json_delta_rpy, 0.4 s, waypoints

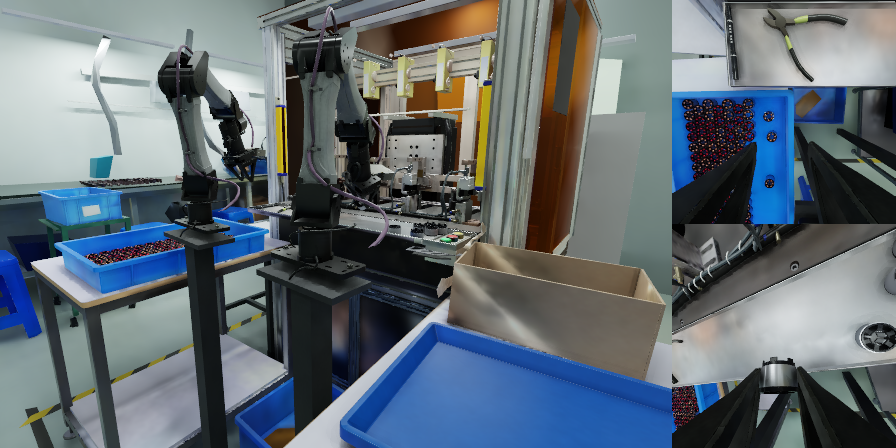R 362 -51 224, 46 25 -85, -17 -92 -36, 34. L 242 374 273, 33 2 -94, 5 -100 0, 48. Camera -444 -705 376, 71 67 -21, 69 -73 0

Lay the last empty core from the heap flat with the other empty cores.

{"right": {"position": {"x": -2.8, "y": -11.5, "z": -1.6}, "rotation": {"roll": -0.5, "pitch": 3.9, "yaw": -2.6}, "grip": 0.00}, "left": {"rotation": {"roll": 0.0, "pitch": -0.1, "yaw": 0.0}}}
